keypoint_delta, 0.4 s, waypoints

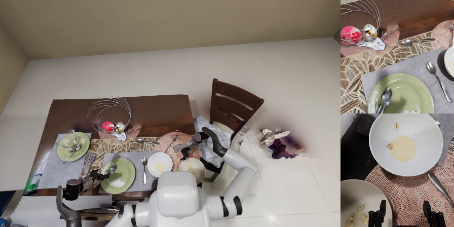R 37 1229 465, -52 84 -14, -40 -9 91, 62. L -442 1092 303, 17 82 54, 96 -1 -28, 71. Camera 1373, -2 83 55, 100 3 0

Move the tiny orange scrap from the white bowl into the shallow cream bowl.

R429493494557513507530514427
